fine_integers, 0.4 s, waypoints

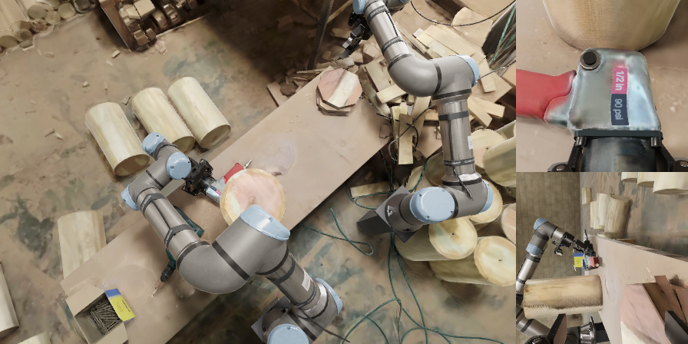R 641 -571 124, -5 98 -21, 1 -21 -98, 87. L 580 198 36, -51 -17 -84, -32 95 0, 64. Camera 247 224 1224, 20 -17 -96, -65 -76 0
64148,-57135,12448,-17796,-457,367,8707,58033,19781,3558,4192,-25452,1252,6371

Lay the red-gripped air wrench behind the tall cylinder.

64153,-57137,12471,-17823,-481,355,8755,57858,19783,2982,4244,-25322,1226,8760
